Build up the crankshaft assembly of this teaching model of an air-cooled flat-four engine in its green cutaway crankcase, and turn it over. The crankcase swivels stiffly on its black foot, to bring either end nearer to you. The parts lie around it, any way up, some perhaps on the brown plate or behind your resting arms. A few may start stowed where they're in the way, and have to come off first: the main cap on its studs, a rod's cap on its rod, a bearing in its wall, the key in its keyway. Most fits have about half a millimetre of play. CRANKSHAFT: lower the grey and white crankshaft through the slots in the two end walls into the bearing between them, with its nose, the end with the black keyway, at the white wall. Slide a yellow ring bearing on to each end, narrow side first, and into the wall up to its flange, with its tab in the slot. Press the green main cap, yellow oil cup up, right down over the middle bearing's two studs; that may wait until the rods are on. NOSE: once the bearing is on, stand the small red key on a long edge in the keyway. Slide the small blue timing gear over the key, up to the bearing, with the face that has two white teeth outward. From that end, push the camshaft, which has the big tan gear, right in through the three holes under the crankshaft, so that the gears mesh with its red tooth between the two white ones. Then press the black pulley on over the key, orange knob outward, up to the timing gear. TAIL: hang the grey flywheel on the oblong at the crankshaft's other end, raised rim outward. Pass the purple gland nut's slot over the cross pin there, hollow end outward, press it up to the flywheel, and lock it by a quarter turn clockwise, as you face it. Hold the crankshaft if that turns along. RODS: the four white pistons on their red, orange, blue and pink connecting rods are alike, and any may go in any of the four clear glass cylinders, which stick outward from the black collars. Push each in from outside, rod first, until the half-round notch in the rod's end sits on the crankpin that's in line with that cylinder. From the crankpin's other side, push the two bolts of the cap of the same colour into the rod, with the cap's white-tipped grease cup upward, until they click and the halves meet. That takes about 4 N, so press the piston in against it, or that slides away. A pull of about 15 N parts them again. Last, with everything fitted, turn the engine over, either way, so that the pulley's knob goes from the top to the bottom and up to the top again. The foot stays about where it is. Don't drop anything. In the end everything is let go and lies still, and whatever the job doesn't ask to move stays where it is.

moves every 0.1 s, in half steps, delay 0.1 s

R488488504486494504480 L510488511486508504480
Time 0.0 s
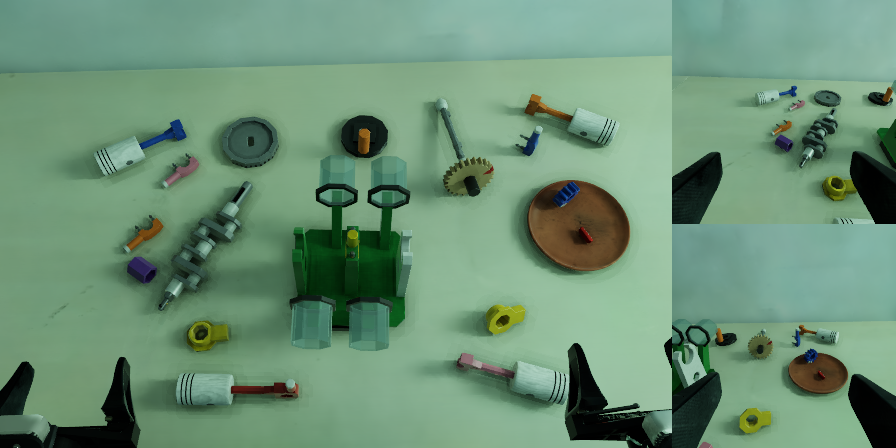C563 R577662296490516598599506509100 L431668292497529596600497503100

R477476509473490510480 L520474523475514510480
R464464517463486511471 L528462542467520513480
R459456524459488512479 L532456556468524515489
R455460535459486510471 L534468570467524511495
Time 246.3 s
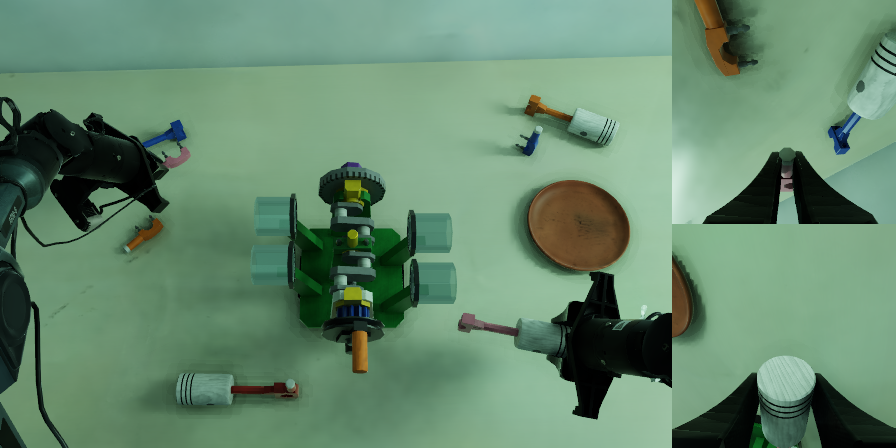C563 R571695308481593531481527406040 L437695368527588540438484577010

R511462579496484499490 L496454472520516527490
R514464581498484500490 L495458477520518527490
R514468583498484500490 L493464481520520525490
R514472583498484500490 L492470487518520526490
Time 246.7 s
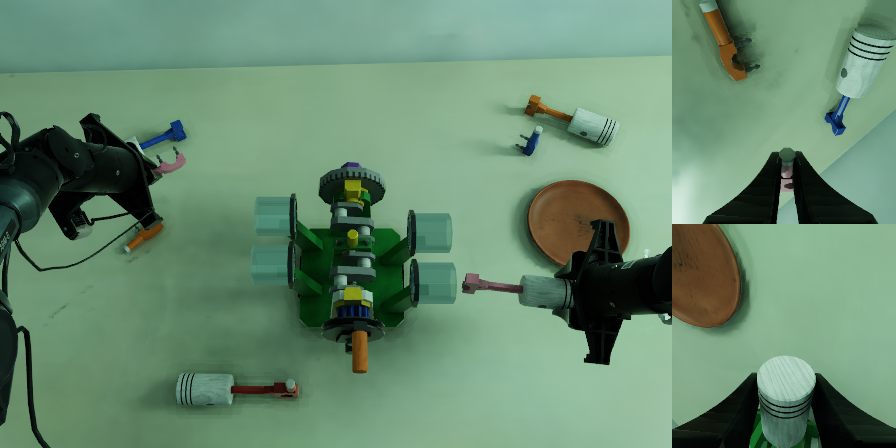C563 R573689321478594528489526404040 L437689363519587546448469580010

R514474583498484500490 L493474491518520526490
R497482577500484502490 L493478493519524532490
R478492574500484502490 L491480495521528535490
R479498548500490502490 L490482501522532537490
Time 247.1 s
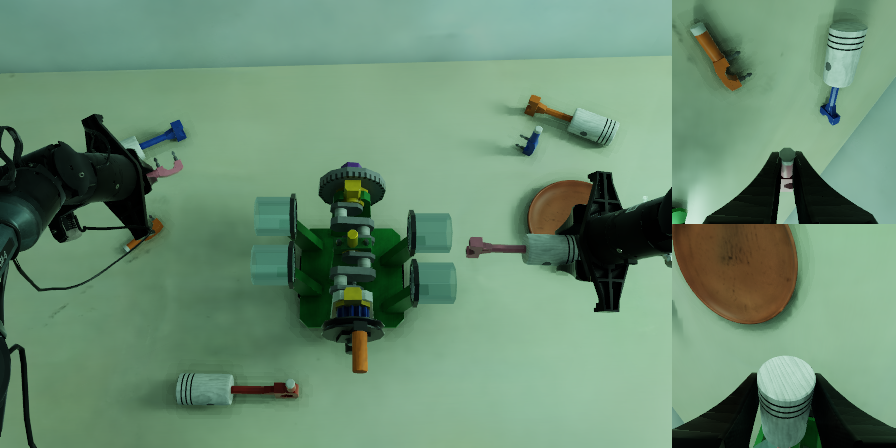C563 R574686334476594525497526403040 L436687360513585551462457582010

R483496525500494502490 L491482505522534537490
R493494509 L493484509522534537490
R495494509 L493486509520534538490
R497494508 L495486511520534538490
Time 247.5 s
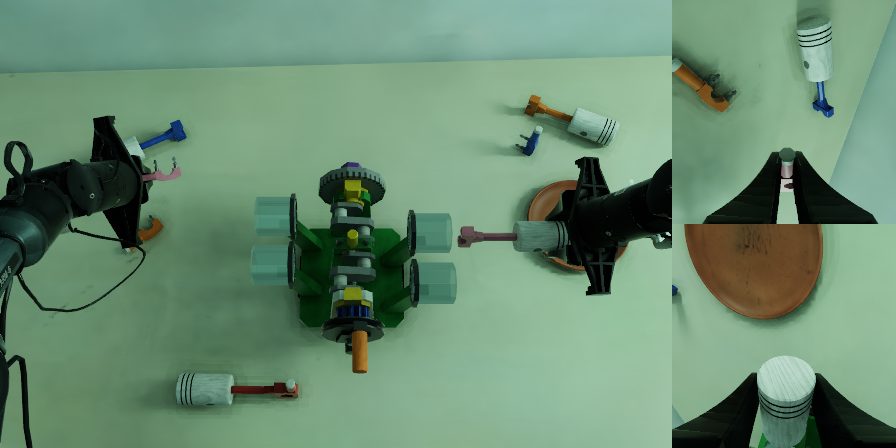C563 R572687338475594525500526403040 L435686360508582557486444582010

R497494508 L496486513520534538490
R499494504 L498486516520536538490
R498496502 L501486518520536538490
L503488520520536538490
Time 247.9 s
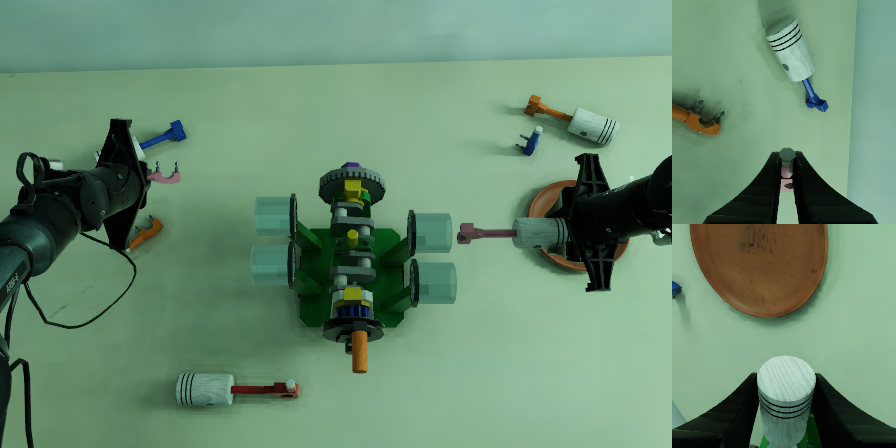C563 R572686339474593525501526403040 L434687361504578562513438577010

L505492520518536538490
L505494520516536538490
L507498521516536538490
L509504521516538538490
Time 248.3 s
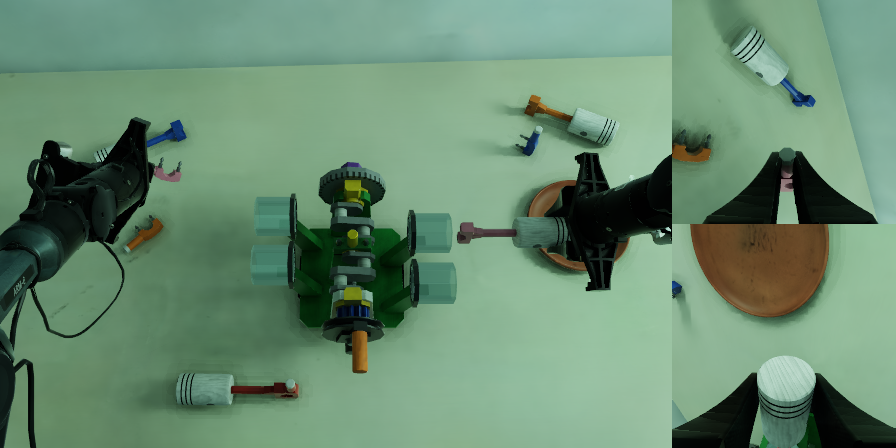C563 R572686339474593525501526403040 L435686364502573568539437567010

L511506521514538538490
L513504520513538536490
L515502520515536536490
L519504519515536536490
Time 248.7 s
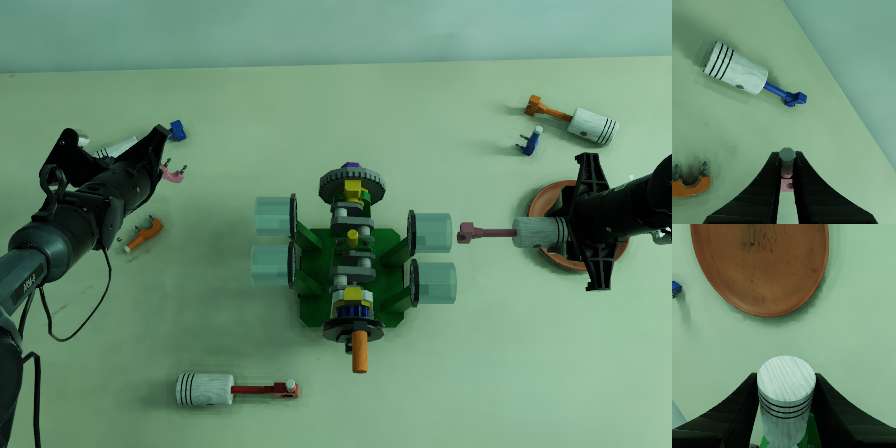C563 R572686339474593525501526403040 L436688366503569572563443553010

L521504519516536538490
L521504517515534536490
L521502517517534534490
L523504517517534534490
